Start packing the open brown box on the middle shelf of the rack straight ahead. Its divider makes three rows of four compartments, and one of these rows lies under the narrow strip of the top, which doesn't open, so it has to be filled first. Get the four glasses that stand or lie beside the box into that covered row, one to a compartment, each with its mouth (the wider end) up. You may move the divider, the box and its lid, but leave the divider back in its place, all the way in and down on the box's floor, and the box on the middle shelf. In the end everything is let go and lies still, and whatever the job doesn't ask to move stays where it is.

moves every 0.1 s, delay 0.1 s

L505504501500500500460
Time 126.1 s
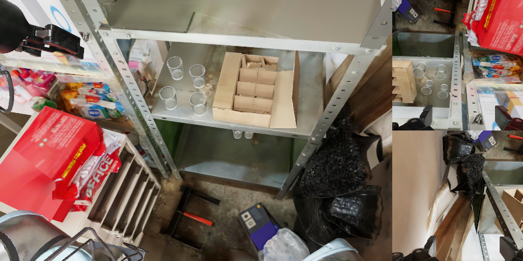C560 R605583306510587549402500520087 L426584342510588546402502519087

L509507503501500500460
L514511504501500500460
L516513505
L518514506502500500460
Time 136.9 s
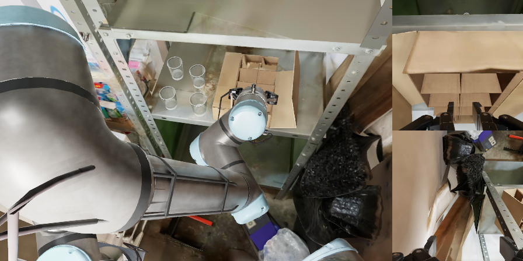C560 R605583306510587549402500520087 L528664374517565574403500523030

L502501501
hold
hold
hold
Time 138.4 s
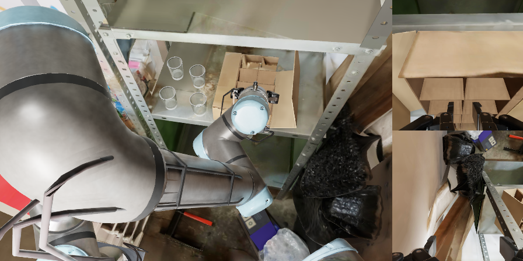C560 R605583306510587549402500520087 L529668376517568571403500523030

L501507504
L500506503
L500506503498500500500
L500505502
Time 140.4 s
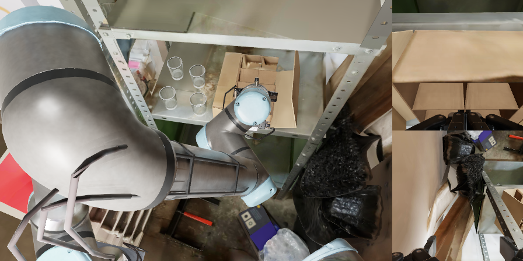C560 R605583306510587549402500520087 L530672379516572568403500523003

hold
hold
hold
hold
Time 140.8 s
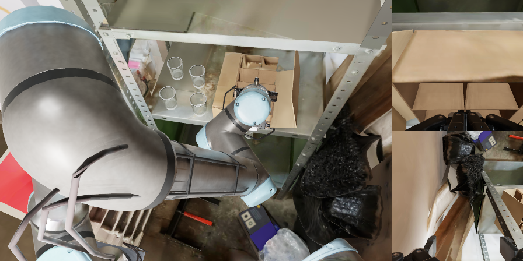C560 R605583306510587549402500520087 L530672379516572568403500523003

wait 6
L503499499
L506497498
L511496497
L516496496
L515496497
L516496497499500499497
L516497497
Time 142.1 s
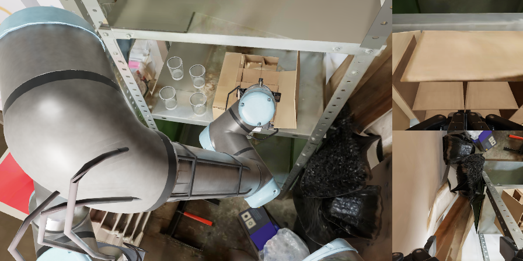C560 R605583306510587549402500520087 L533672378516572568403500523003

L517498497
L517498496500500498497
L516498496
L515498497
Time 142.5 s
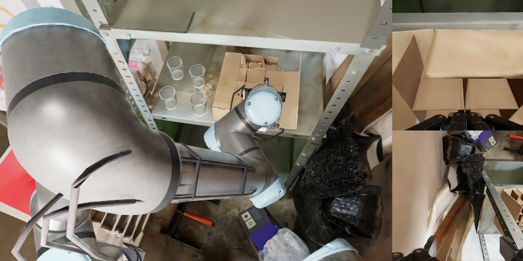C560 R605583306510587549402500520087 L537671377516572567403501523003

L514498497
L513498498
L512498498
L511498498
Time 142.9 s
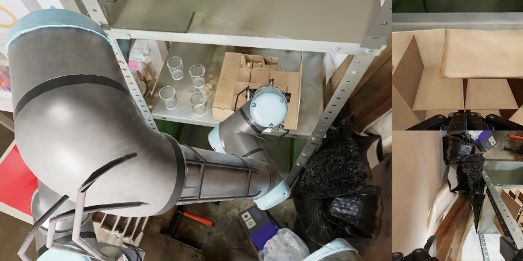C560 R605583306510587549402500520087 L540671376517572567403501523003

L510499498
L509499498499500499497
L508499499
L506499499
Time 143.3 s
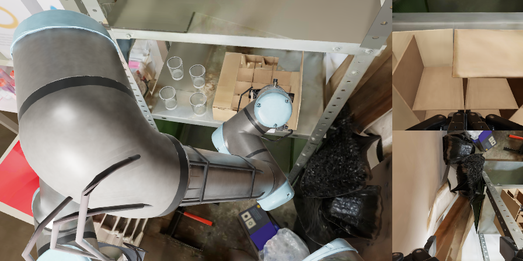C560 R605583306510587549402500520087 L541671376517572567403501523003

L506499499
L506499499
L506499499
L506499499
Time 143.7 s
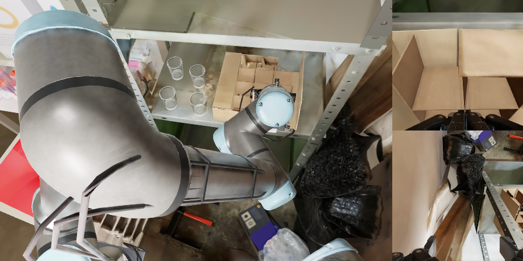C560 R605583306510587549402500520087 L543671376517572567403502523003

L506500499
L505500499
L505500499
L505499499
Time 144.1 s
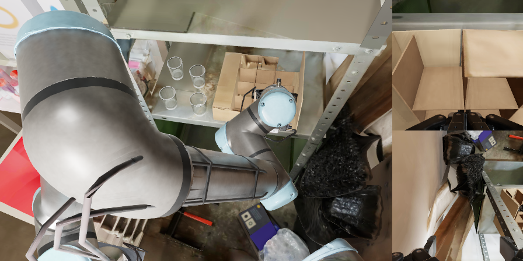C560 R605583306510587549402500520087 L544671375517572567403502523003

L505499500
L505499500
L506499500
L505499499
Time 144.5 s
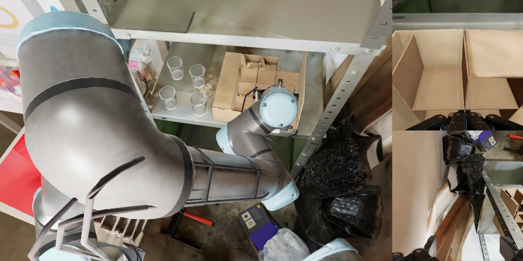C560 R605583306510587549402500520087 L545671375517572567403502523003

L504499499500500499525
L503499500500500499525
L503499500500500499525
L502499500500500499525
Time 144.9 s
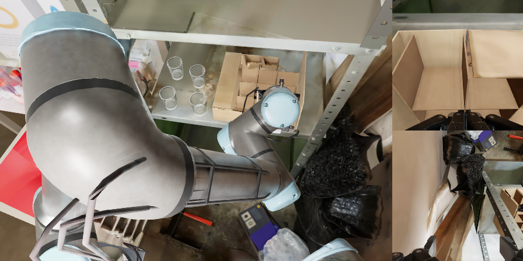C560 R605583306510587549402500520087 L545671375517572567403502523014

L502499500500500499514
L502499500
hold
hold
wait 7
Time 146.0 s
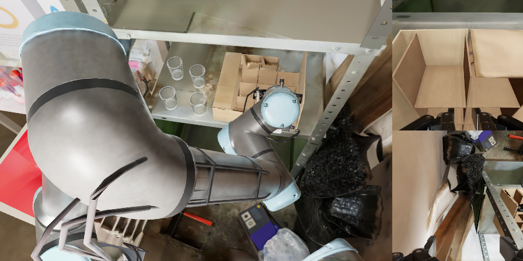C560 R605583306510587549402500520087 L546671375518572567403503523028

hold
L499495497502500500500
L498490494504500500500
L497485492506500499500
L496481490507500499500
L495479490507500498500
L493479490507499498500
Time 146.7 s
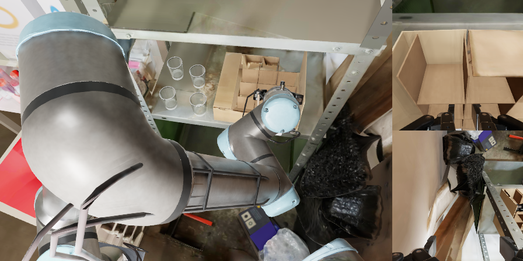C560 R605583306510587549402500520087 L545668373519569570403503523028

L489481491507499499540
L485484493506498499540
L480488495505498500540
L477492497504497500540
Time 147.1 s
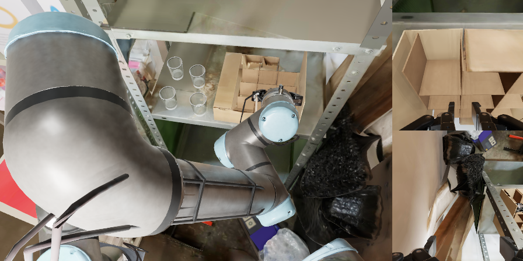C560 R605583306510587549402500520087 L543664371518565574403502522041

L476494499503497500527
L475496500503497500511
L474497500503497500500
L474497500503497500500
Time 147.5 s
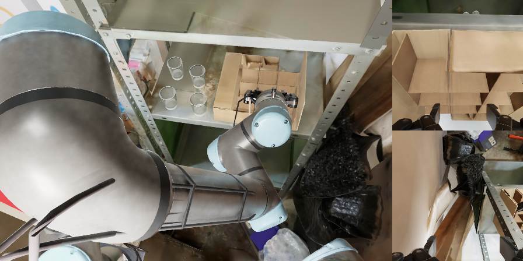C560 R605583306510587549402500520087 L538663370517563576402502520068

L473497501503497500500
L474497501502497500500
L474497501502497500500
L474497501502497500500
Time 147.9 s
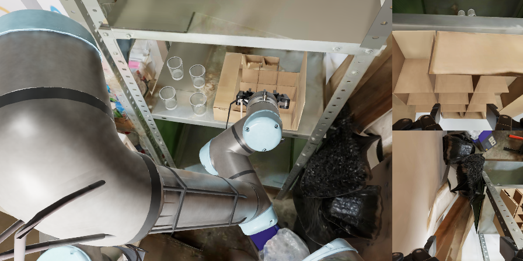C560 R605583306510587549402500520087 L531662370515561578402501518068

L474497501502497500500
L474497501503496500500
L473497501503496500500
L473497501503496500500
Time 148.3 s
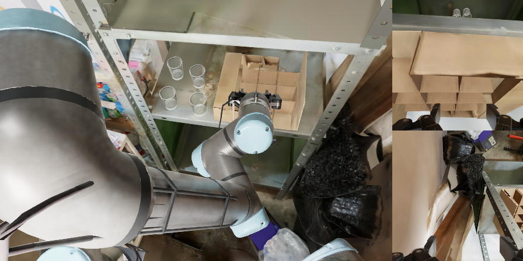C560 R605583306510587549402500520087 L526662370513560579401501515068

L473497501503497500500
L474497501502497500500
L474497501502497500500
L474497501502497500500
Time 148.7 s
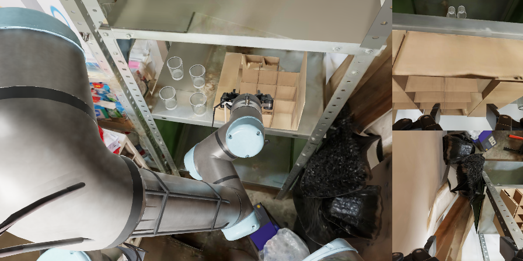C560 R605583306510587549402500520087 L520661370511558581401501513068

L474498500502497500500
L474498500502497500500
L474498500503497500500
L473498501503497500500
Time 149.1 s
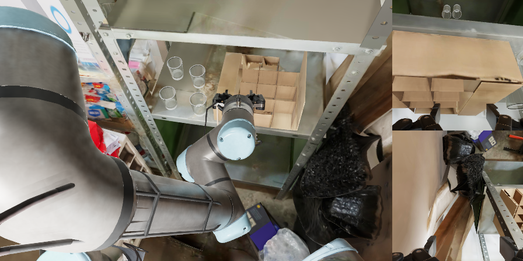C560 R605583306510587549402500520087 L514661370509557582401500511068

L473498501503497500500
L474498501502497500500
L474498500502497500500
L474498500502497500500
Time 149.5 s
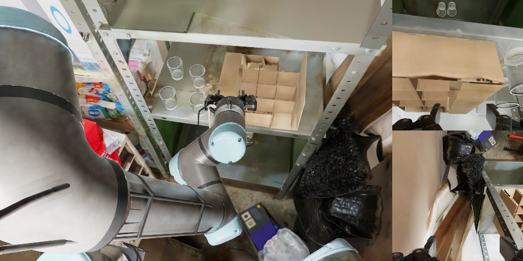C560 R605583306510587549402500520087 L509661370507555583400500509068

L474499500502496500500
L473499500502496500500
L473499501503496500500
L473499501503497500500
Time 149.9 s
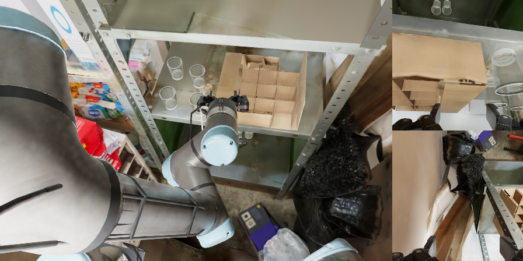C560 R605583306510587549402500520087 L503661370505554584400500506068

L473499501503497500500
L474499500502497500500
L474500500502497500500
L474500500502497500500
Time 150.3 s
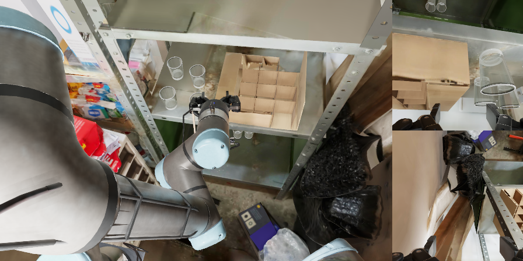C560 R605583306510587549402500520087 L497661370503552585400500504068

L474500500502497500500
L474500500502497500500
L473500500502497500500
L473500500502497500500
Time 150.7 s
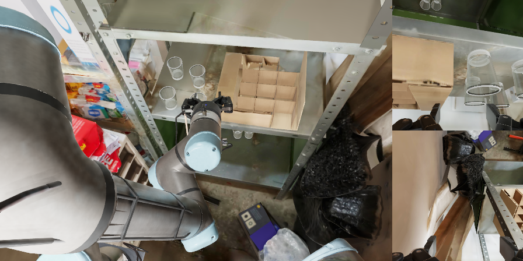C560 R605583306510587549402500520087 L490661370501551586400500501068

L473500500503497500500
L474500500503497500500
L474500500502497500500
L474501500502497501500
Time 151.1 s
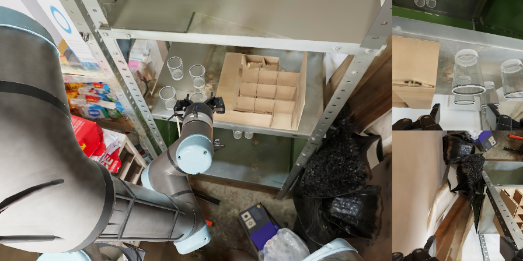C560 R605583306510587549402500520087 L484661370499549587400500499068

L474501500502497501500
L473502500502497501500
L473502500502497501500
L473502500502497500500
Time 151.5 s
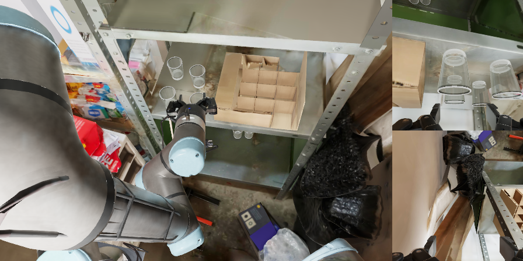C560 R605583306510587549402500520087 L479661370497548588400500497068

L473502500502497500500
L474501500502497500500
L475501500502497501500
L477501500502497501500
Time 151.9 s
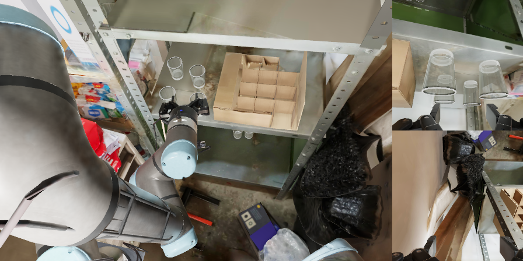C560 R605583306510587549402500520087 L472662370495546589400500494068

L479501500502498501500
L481501500
L482501500501498500500
L484501500
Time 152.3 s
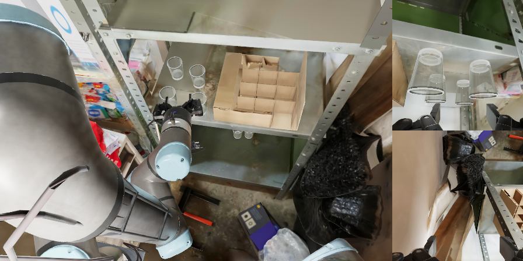C560 R605583306510587549402500520087 L468662370493545589400500493068

L485501500501498500500
L487501500
L488501500
L489501500
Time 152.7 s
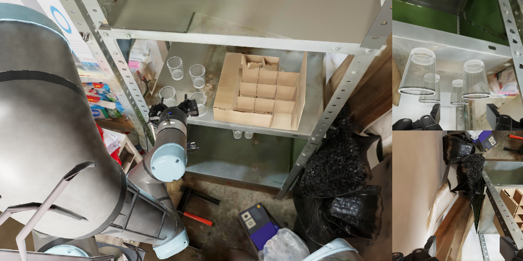C560 R605583306510587549402500520087 L465662370492544589400500491068

L489501500501499501500
L490500500
L491500500
L492500500
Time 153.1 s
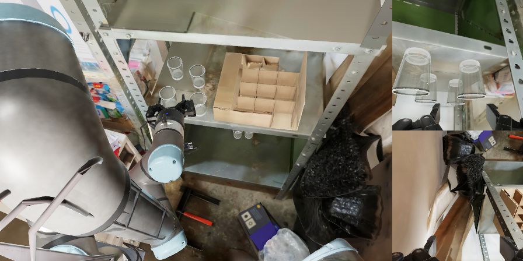C560 R605583306510587549402500520087 L463662370492544590400500491068

L493500500
L493501500501499500500
L493501500
L493501500
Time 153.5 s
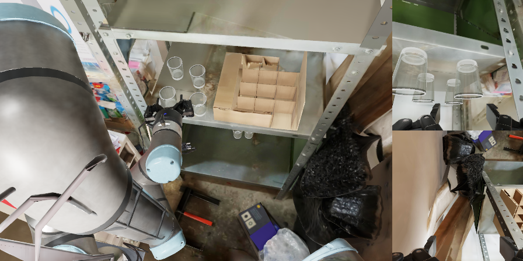C560 R605583306510587549402500520087 L462662370491543590400500490068

L494500500
L494500500
L494500500
L494500500
